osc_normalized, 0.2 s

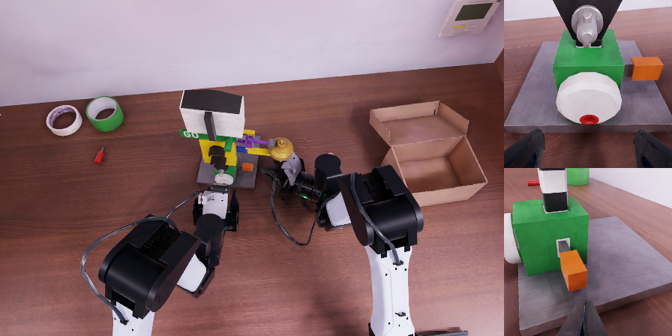R 452 -57 42, 55 81 -22, 83 -55 4, 2. L 399 57 43, 94 -21 -29, -22 -98 -1, 58. Camera -1 1 919, 47 -3 -88, -9 -100 -2

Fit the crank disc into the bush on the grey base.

[0.002, -0.003, 0.005, 0.000, 0.000, 0.000, 0.98, -0.034, 0.007, 0.010, 0.000, 0.000, 0.000, -0.25]
